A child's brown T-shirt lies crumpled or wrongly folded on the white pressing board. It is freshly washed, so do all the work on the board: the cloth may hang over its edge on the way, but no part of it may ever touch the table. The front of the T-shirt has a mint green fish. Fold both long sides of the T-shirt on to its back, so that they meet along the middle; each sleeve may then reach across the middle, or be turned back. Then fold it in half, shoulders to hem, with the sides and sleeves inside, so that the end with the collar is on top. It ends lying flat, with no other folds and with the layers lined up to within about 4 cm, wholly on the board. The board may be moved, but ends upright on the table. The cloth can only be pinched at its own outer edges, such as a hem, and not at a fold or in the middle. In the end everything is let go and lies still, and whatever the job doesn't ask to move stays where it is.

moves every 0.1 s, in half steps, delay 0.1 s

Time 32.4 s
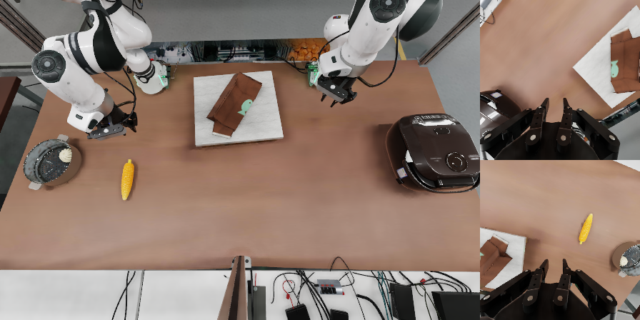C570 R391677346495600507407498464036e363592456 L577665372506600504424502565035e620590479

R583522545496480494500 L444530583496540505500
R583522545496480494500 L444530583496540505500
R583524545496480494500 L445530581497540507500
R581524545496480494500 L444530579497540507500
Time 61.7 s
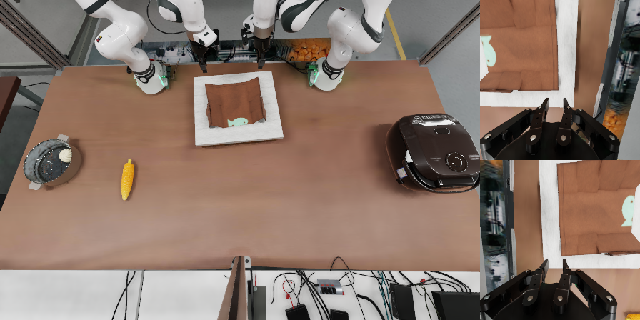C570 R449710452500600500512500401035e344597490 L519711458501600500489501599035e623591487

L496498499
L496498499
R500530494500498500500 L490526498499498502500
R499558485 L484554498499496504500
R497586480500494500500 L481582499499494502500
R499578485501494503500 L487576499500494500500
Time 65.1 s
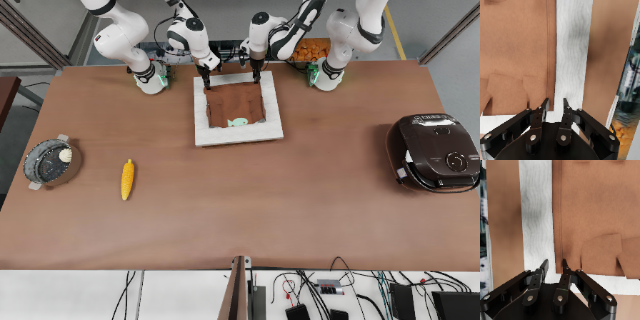C570 R449739448500600500515500401035e365592476 L515739458499600500485500599035e602592468

R496498499
R496498499
R496498499
R496498499
R496498499
R496498499
R496498499500500500464 L501498498497500501464
R496498499500500500464 L501498498497500501464
R496498499500500500465 L502498501498500499465
R495500502500500500483 L502498501500500500481
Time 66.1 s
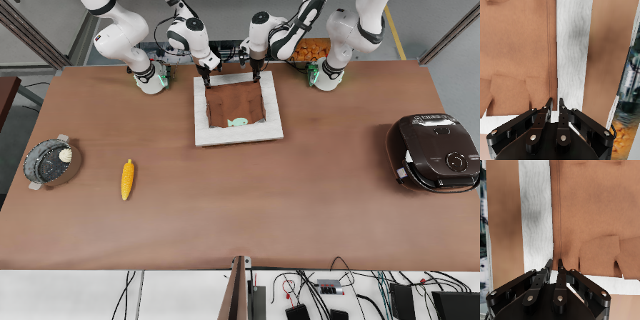C570 R449739448500600500515500401014e365592476 L515738458499600500485500599015e602592468

R497500501500500500488 L504500501500500500488
R497500501500500500488 L504500501500500500488
R497500501500500500488 L504500501500500500488
hold
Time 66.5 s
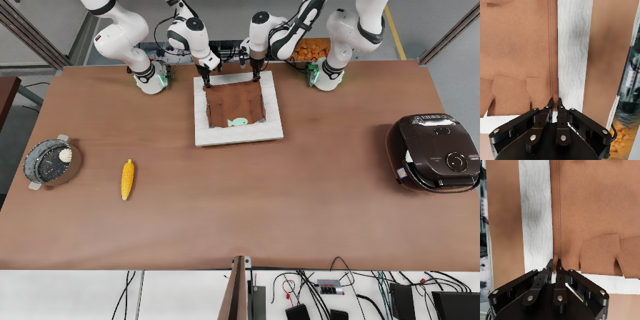C570 R449739448499600500515500401012e365592476 L515738458499600499485500599012e603592468

hold
hold
hold
L499500504
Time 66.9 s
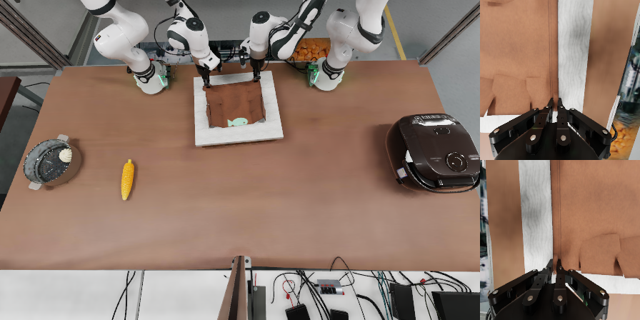C570 R449739448499600500515500401012e365592476 L515738458499600499485501599012e603592468

L499500504
L499500504
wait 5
R498466499 L499468502
R498434499 L502434501
R501398496 L504400495
R508370495 L507374488497504497490
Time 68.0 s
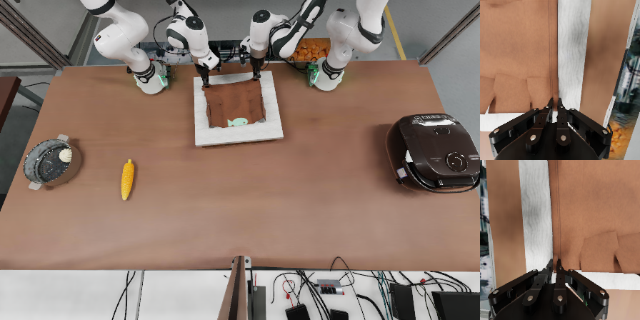C570 R447736448498600500514500401012e362593478 L515735459498600501483499599012e606592472

R514350492500498494490 L507352481496506499490
R514342491500498494490 L508342480496506499490
R513340490502498494490 L511340478499506497490
R513340488 L513340477501506498490
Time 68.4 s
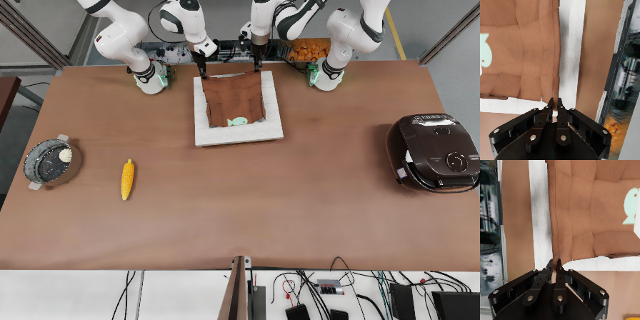C570 R447716446498600498513499401012e348595487 L515715457498600498483501599012e618591484

R514342486 L511342476503506497490
R515342482 L511344476505506498490
R516342476 L509346476505506498490
R517342468500498500490 L510348474506506496490
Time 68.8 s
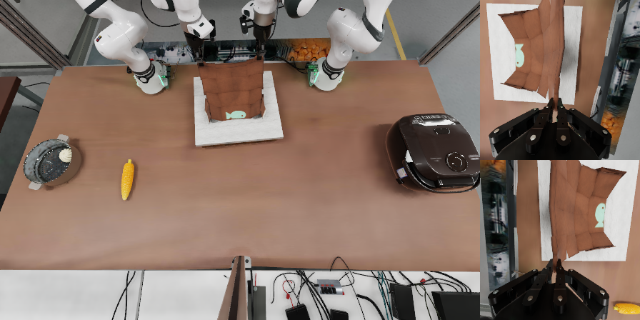C570 R448693446501600500513500401012e339598493 L517692454498600497484503599012e629593492

R516342463 L511348472506506496490
R516344459 L510348468504506495490
R515344456 L511346461502506494490
R516342455499500504490 L512346453500506494490
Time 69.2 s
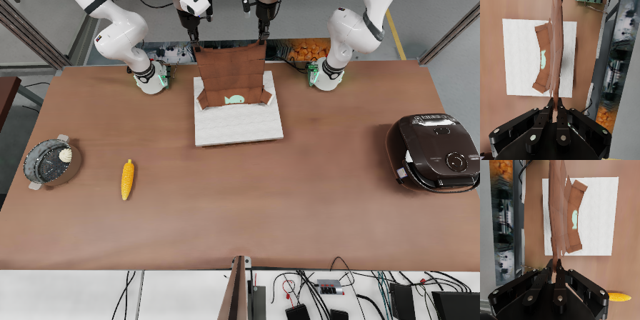C570 R448670444502600500512500401012e338599493 L518669453496600499485500599012e633594494

R517342455 L512346447498506493490
R524344456 L512348440498504493490
R529346453 L511348438499504491490
R532348450 L508350435499504491490
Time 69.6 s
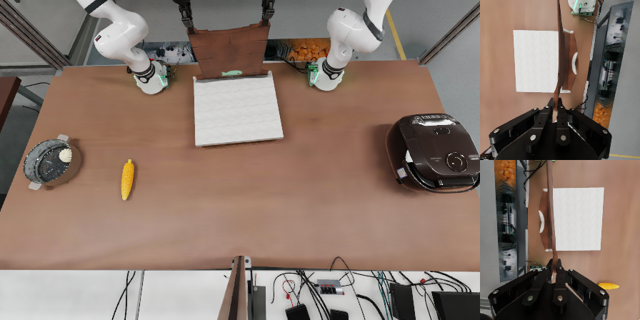C570 R447646442502600498512498401012e340598492 L520646452495600500487500599012e633594493

R533348448504500506490 L503352432500504489490
R534346447504502506490 L500352429502504490490
R534390451 L494398433502502490490
R534436457 L491444436502502490490
